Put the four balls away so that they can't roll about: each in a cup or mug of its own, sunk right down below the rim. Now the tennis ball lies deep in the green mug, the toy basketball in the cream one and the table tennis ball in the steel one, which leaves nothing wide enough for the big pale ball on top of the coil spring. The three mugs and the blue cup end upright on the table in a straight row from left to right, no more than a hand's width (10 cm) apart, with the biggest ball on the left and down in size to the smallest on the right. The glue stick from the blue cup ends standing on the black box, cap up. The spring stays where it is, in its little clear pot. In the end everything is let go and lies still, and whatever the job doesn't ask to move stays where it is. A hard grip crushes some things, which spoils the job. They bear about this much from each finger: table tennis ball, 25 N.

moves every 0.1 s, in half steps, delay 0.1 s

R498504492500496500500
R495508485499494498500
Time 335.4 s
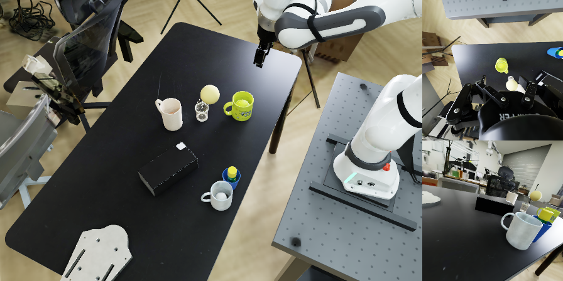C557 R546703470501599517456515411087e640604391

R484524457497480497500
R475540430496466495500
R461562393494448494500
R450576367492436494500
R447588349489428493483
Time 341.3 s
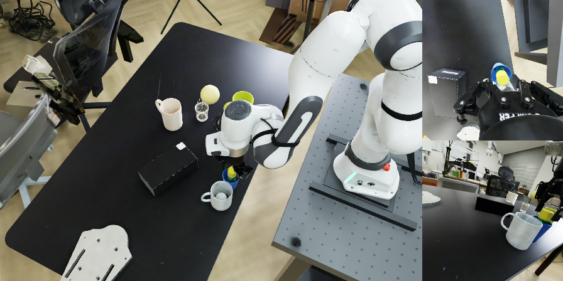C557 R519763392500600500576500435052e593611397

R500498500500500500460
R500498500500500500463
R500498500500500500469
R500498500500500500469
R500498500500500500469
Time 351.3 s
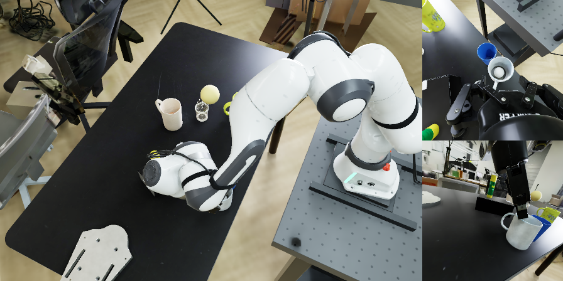C557 R504765373548585523544500410088e565635383

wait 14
R503502501
R504504501
R510516505
R517526507
R522536510
R527546512
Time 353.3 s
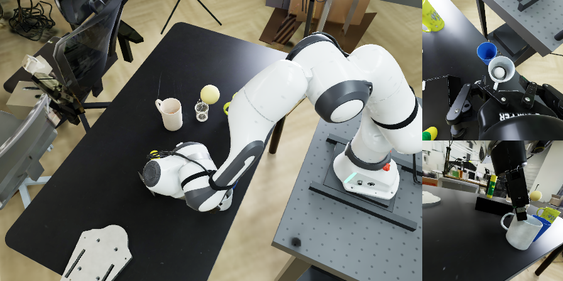C557 R505767374549584523543500410088e564636383

R528546514
R528544514
R526536515
R523530513
R521524512
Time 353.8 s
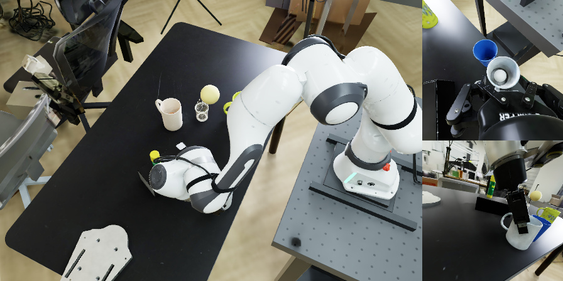C557 R509775375550584523543499410088e562638384

R518520511
R514516510
R511512509
R509508510
R507504508
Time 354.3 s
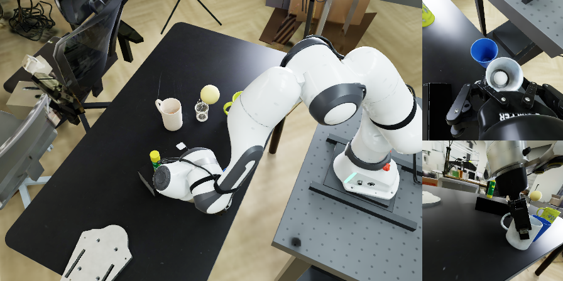C557 R510778376550584523543499410088e562639384

R507502508
R506502506
R506502506
R506500506
R506498506
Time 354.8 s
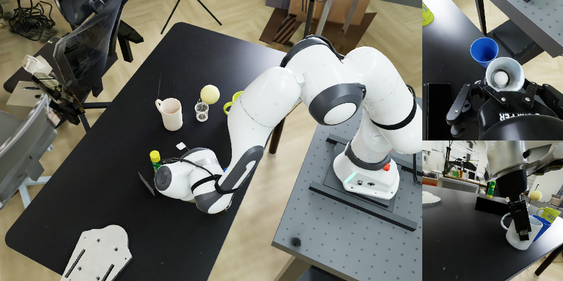C557 R511779376549584523544499410088e562638384

R506494504
R505492503
R503492501
R502494499
hold
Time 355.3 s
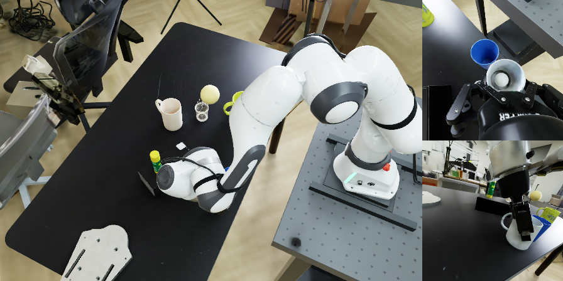C557 R512778377548585523544500410088e563637384

hold
hold
hold
hold
R497502499500500500460
R497502499500500500460
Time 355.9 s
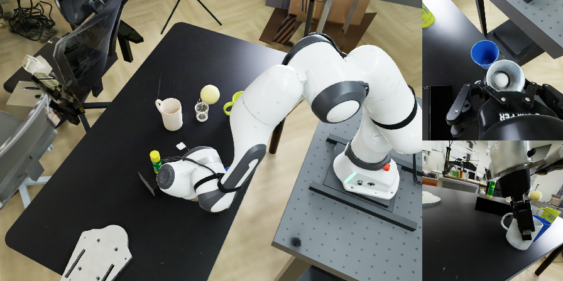C557 R512778377548585523544500410086e563637384

R497502499500500500460
R499502498500500500460
R499502498500500500460
R499502498500500500460
hold
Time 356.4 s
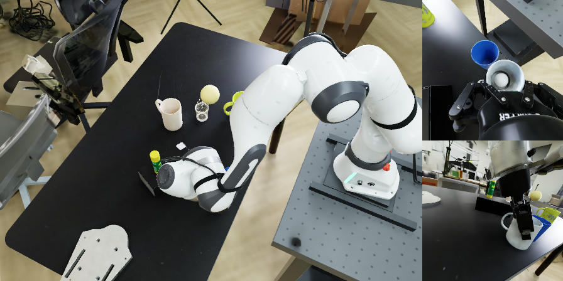C557 R512778377548585523544500410077e563637384

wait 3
R497500499
R497498499
R496490495
R495480491
R489468478
R481458468
R479448461495498504490
R479442456491498505490
R486442463479494513490
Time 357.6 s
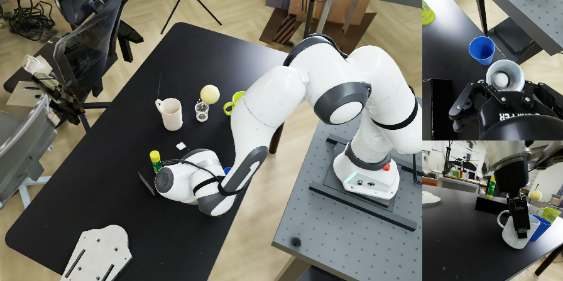C557 R509775373545586523545501411077e564636383

R491444471468492523490
R499448484450488535490
R512448498440484543490
R523446512435482544490
R529444518433480547490
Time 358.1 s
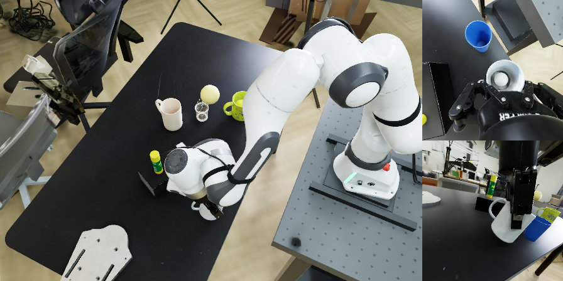C557 R503769366523597500552488416077e572626390

R529446518437478546490
R525450517439478545490
R520454517444480541490
R513458513448482540490
R508462512455484536490
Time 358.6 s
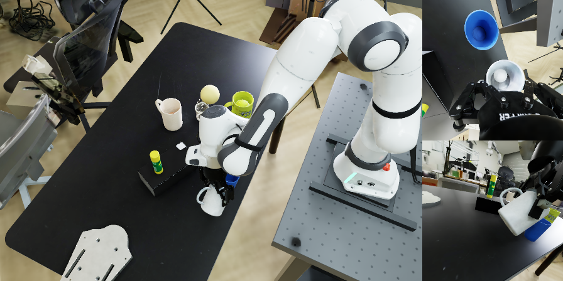C557 R506763367500592461565471430077e582617404

R502466508460484532490
R499470503470488524490
R497476497476490518490
R496480489483492512490
R495482485488494508490
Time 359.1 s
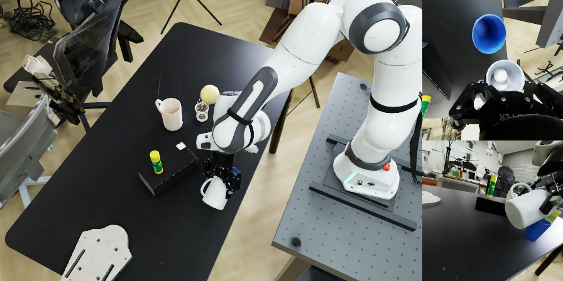C557 R507761370491585448572470438077e585617412

R495482485491494505490
R494482487491496505490
R495482491493496504490
R494484494492498502490
R495488497
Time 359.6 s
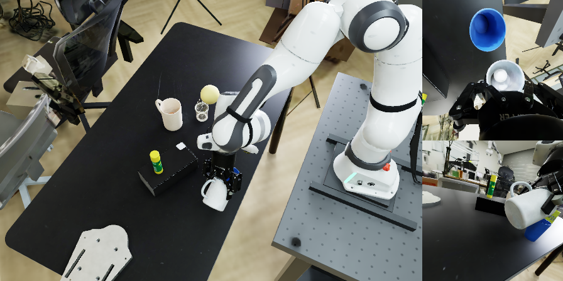C557 R507760368490583445574469440077e585617413

R494490500
R494492500
R496494499
R497496499
hold
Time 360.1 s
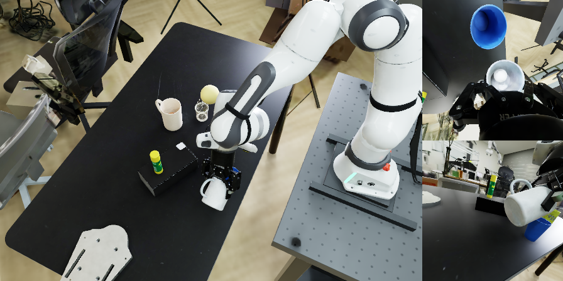C557 R506759368490581443575469442077e586617414

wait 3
R503500501498500501490
R503500503495500504490
R507500508484500509490
R509500516475498514490
R514502523468498519490
R514504525463498521490
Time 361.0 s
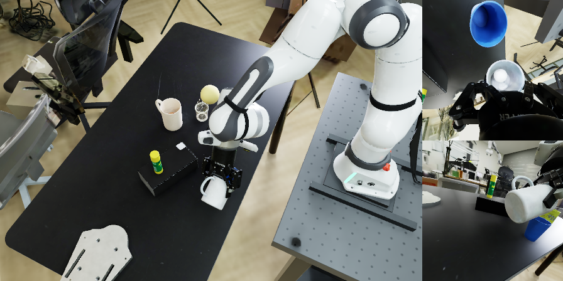C557 R506756369485575436577468444077e587617417

R513506521459500522490
R511506515459500522490
R510506511461500521490
R511504507463498521490
R507504502466498517490
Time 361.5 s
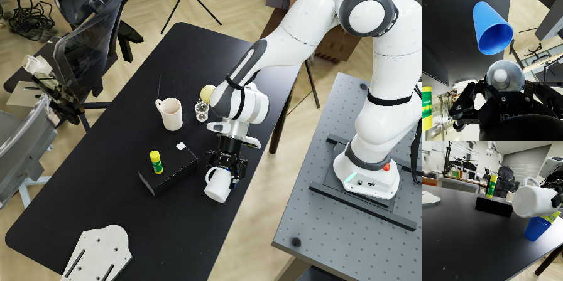C557 R508755374477557421580466451077e588620428

R504502501471500516490
R498504501477500512490
R496504499478500511490
R496504499480500511490
R498506501482500510490
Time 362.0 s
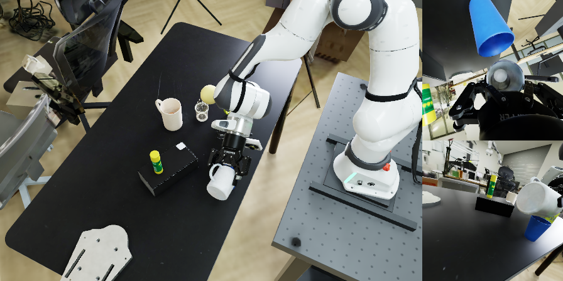C557 R510754375473543414584466457077e589625438

R499506503482500510490
R501506502482500508490
R501508502482500508490
R503508501484498507490
R503510501487498506490
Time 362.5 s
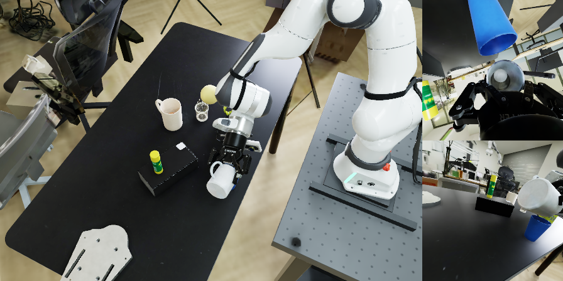C557 R509752376470532410585466459077e589629443

R502512499489498506490
R504514499492496502490
R505514496494496502490
R507514496
R507514496
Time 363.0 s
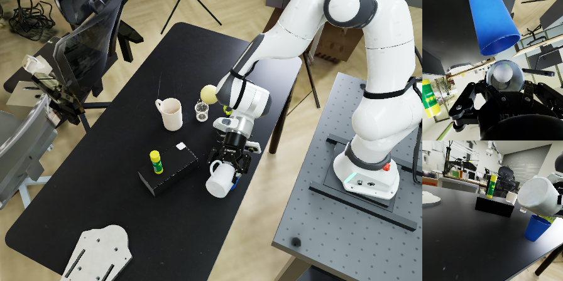C557 R509752376469529409585467460077e589631445

R506512498
R504510499
R502506499
hold
hold
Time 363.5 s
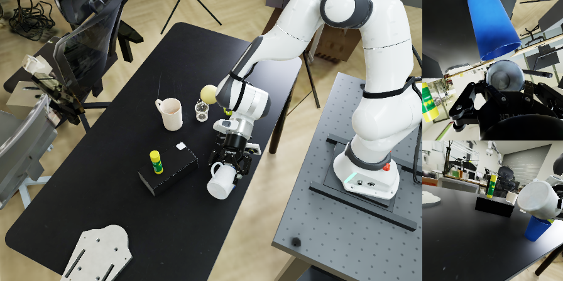C557 R510754375470527408586466462077e588633447

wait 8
R502498499506500498490
R499498498509500495490
R498498492522500489490
R496502487536500480490
R495508478555502467490
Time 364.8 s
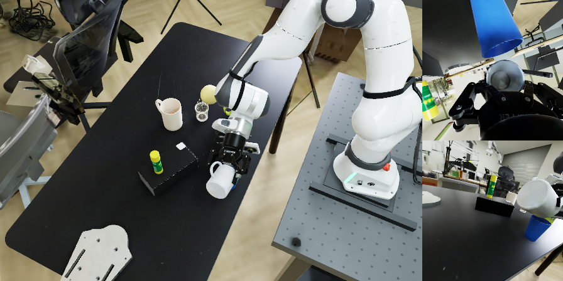C557 R509753376471531410586467461077e588630443

R495510472569504459490
R498510473577510454490
R502512480582514454490
R508516493580518455490
R511520507575522459490
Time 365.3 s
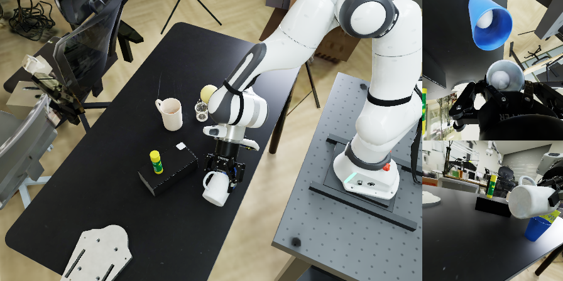C557 R507756370482567428577465448077e587619424

R510522518567526461490
R507526523562528463490
R505526522556528465490
R502526518553528468490
R495524512552528466490
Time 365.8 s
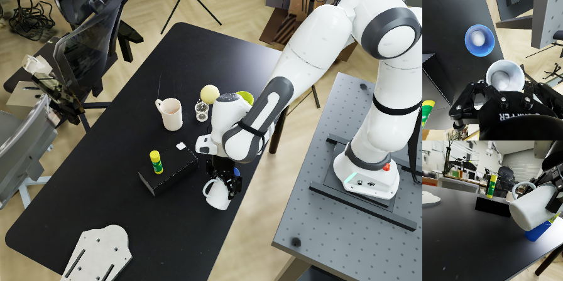C557 R510759370499593463563472428077e588614405

R491522505550528465490
R489524499551530458490
R487528498554530453490
R484540495554530447490
R479550494553530445490
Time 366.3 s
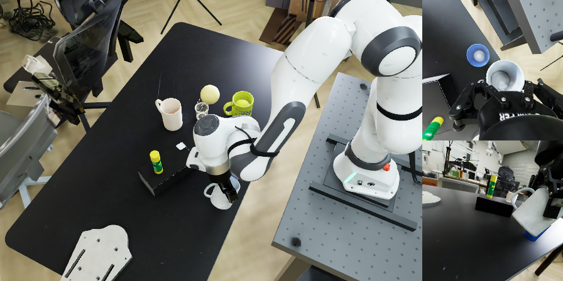C557 R514761371525597498544487411077e582617395

R477566493545526452490
R474578492539522458490
R475586494526516470490
R477588493518512479490
R481578494511508488490
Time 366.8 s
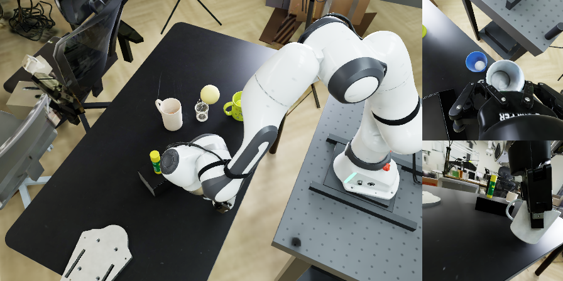C557 R513768371548587514531498405077e569629389

R485568494506504494490
R487552494505502496490
R489542493
R491534490
R492530490
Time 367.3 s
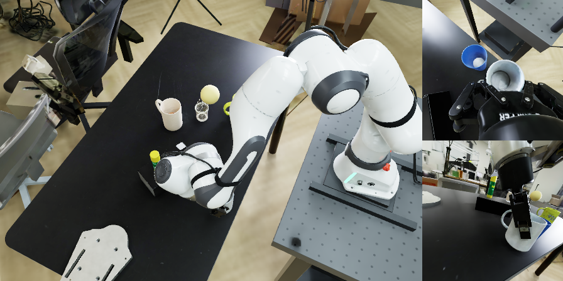C557 R512774372550585515530499405077e563636388

R493528492
R496526493
R496524493
R496518495
R497510497
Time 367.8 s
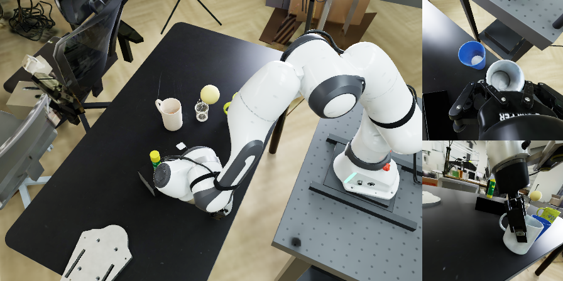C557 R512777371551585516530500404077e562638387

hold
hold
hold
hold
R501502502498500501514
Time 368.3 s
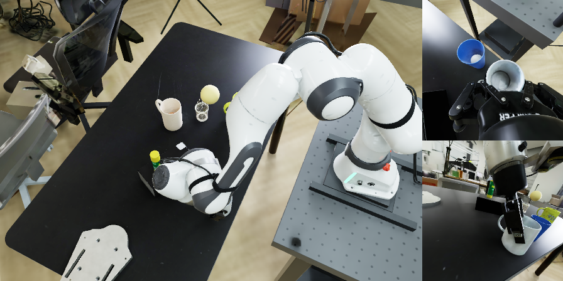C557 R511778370551585516529500404077e561639387

R501502502498500501511
R501502502498500501511
R501502502498500501506
hold
hold
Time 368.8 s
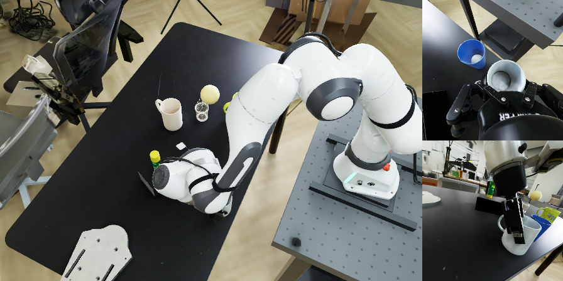C557 R511778371551584516529501404087e561639387

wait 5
R501496497
R501494496
R496484493
R489472493
R473448494
R463426497500498500500
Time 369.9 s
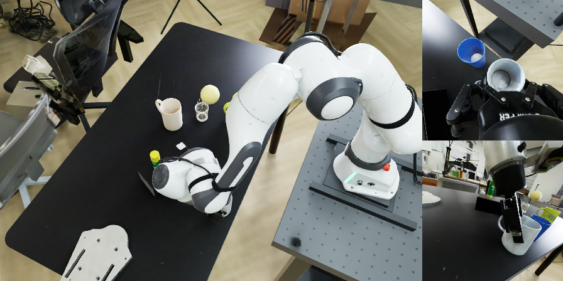C557 R510777370550585516529500404087e561639387

R452400520500488500500
R446384541500480500500
R440376581501466502500
R437376611501456502500
R436390639503448501500
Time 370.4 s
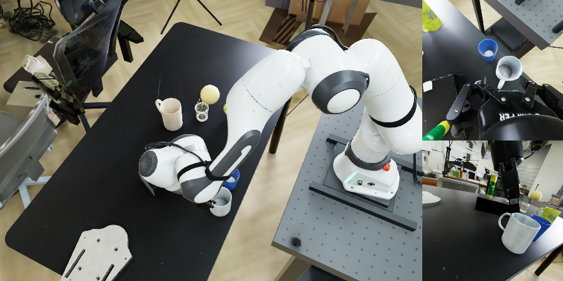C557 R497760378544588521543500410087e565634390

R437406655504442501500
R434430665508438498500
R431448668510434497500
R424466668511432494500
R418476668511430494500
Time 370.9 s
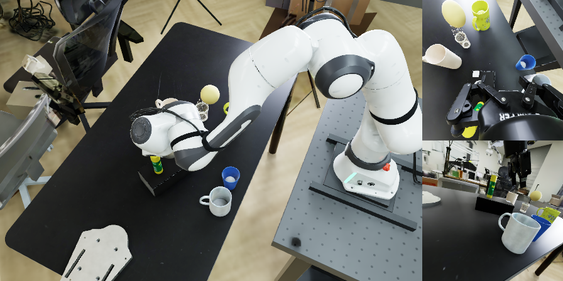C557 R484747410531587539574504433087e567630396

R415492666513432494500
R412508663514432491500
R412536657515436489500
R412558651517440488500
R420566627517448488500
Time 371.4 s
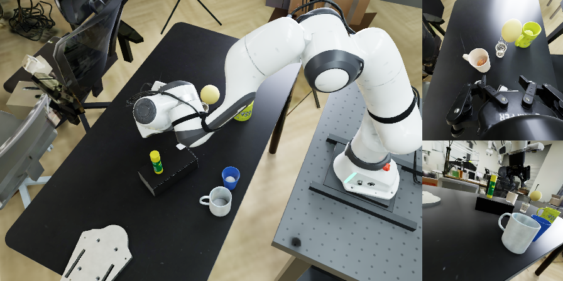C557 R472747438516582554594504466087e565633402

R426566608515456489500
R441548572512470492500
R453530543509480495500
R463510521506488498500
R471498507504492499500
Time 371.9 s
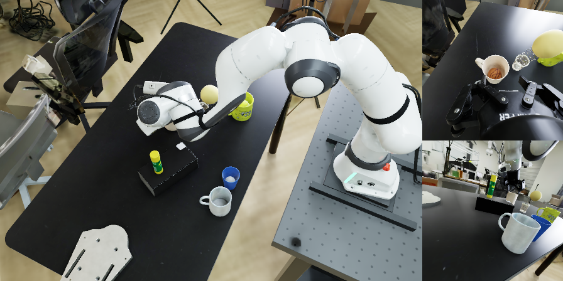C557 R464758455508578563599500487087e559642407

R477494506
R480494504
R484498503
R486500502
R489500504
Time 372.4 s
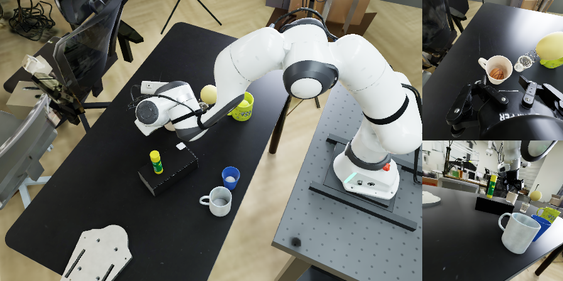C557 R462758456507577563599499490087e558643407

R492500502
R496500501
hold
hold
hold
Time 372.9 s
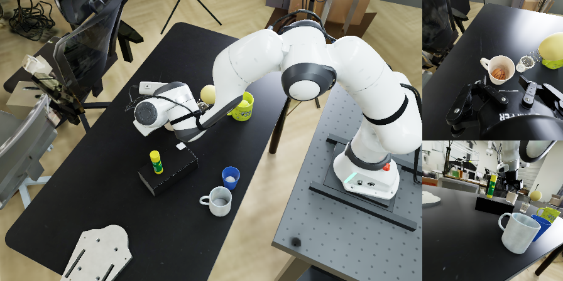C557 R460758456506577564600500490087e558644407

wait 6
R503500501
R503504503
R504514511
R504524520
R505536528
R502544533
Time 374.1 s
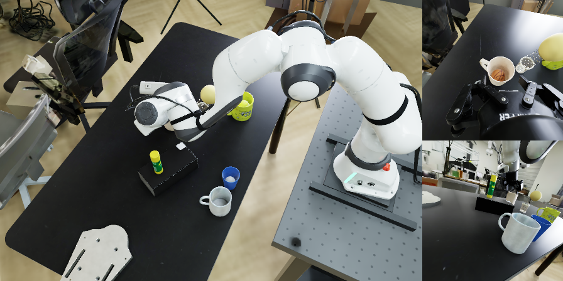C557 R462759458508576564599499490087e557645407

R499546534
R492546532
R490540528497498505500
R489536525497498505500
R487532519497498505500
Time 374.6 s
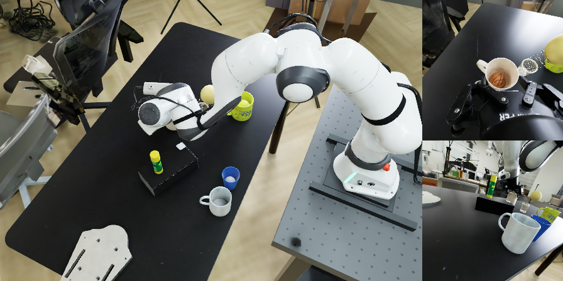C557 R463766464509576565599497490088e556649409

R487528517496498506500
R485522513496498506500
R487518511497498505500
R487514506497498505500
R486512502497498505500
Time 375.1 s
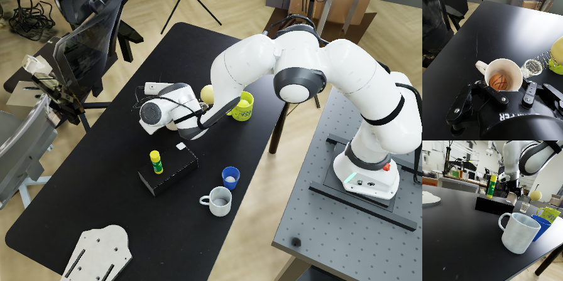C557 R463768466509576565599497490088e555650410

R488512502497498505500
R488510502497498505500
R488510502497498505500
R490508501
R492506502
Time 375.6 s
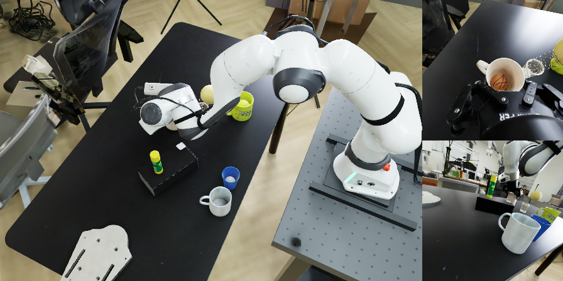C557 R462769466507576565600498491088e555651410

R496504501
hold
hold
hold
hold
R501500497498500501460
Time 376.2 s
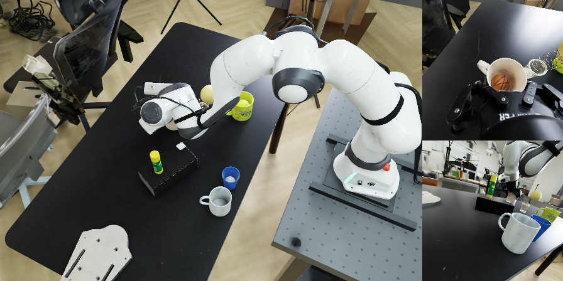C557 R462769466506576564600499491088e555652411

R501500497498500501460
R501500497500500500460
R502500499500500500460
R502500499500500500460
R502500499500500500460
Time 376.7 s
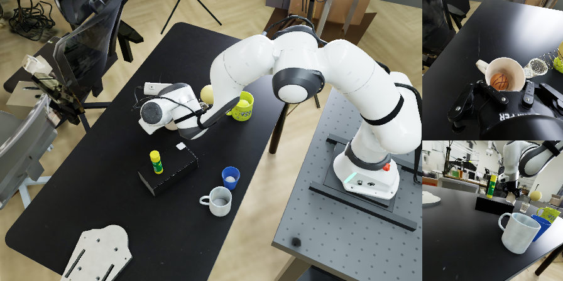C557 R461769466506577564600500491081e555651411

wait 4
R502496499
R504492499
R506472492497500499490
R510454484496500499490
R520424460489500497490
R537398440484500495490
R559378409475500489490
R578368390472500486490
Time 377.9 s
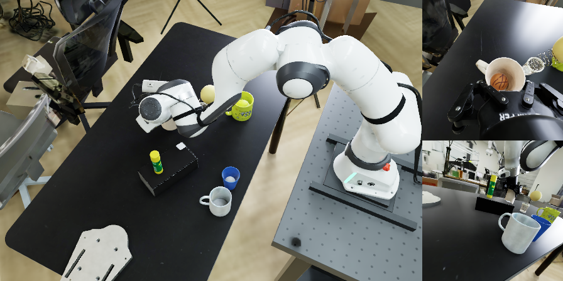C557 R460761460504580559600502491081e559644410

R590368376469500483490
R599372371467500481490
R605394365464498480490
R606412362462498481490
R609438357460496481490
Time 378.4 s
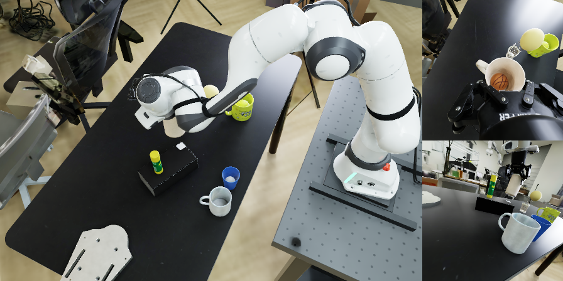C557 R470741436509590542599495491081e570628407

R610456353458496482490
R610470348458496482490
R612476346456496483490
R609478344456496483490
R609476344456496483490
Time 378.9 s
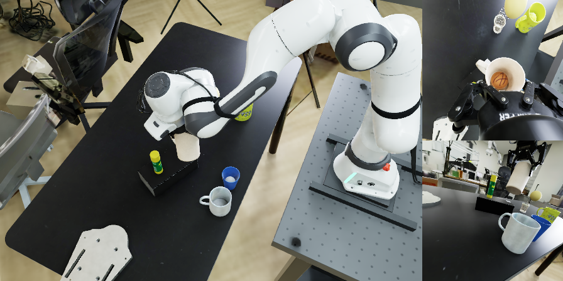C557 R483737406515597518599486494081e580619404

R606478348456496483490
R604480348457496485490
R601496353459494484490
R596510357460494486490
R590536363460494488490
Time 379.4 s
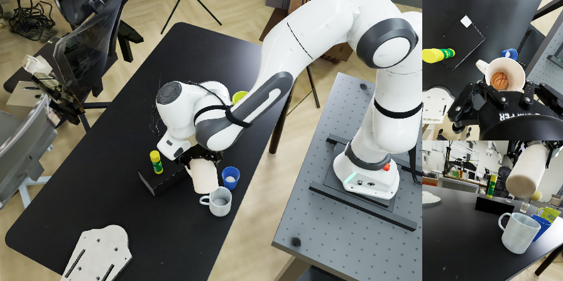C557 R497737380522597495597478499081e585615401

R581558368461496490490
R575574375461498492490
R567584377461498492490
R556580393467498494490
R547570407471498495490
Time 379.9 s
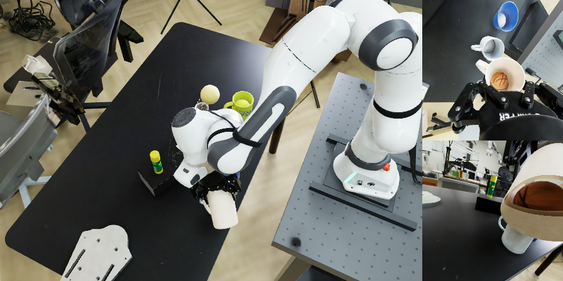C557 R511750353529592474596471506081e583617400

R531548433478498497490
R521528453482498497490
R510510474487498500490
R506500485490498501490
R503494491492498501490
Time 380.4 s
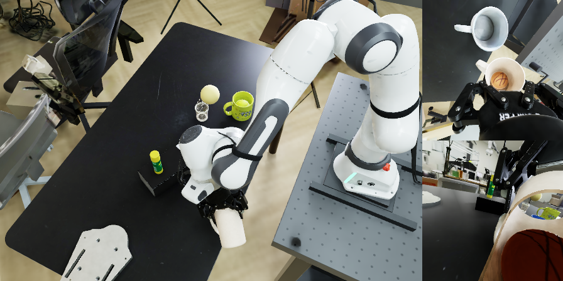C557 R515757345531589467595470508081e578620401

R504494492494498500490
R506494492494498500490
R506494492494498500490
R504494494
R505496496
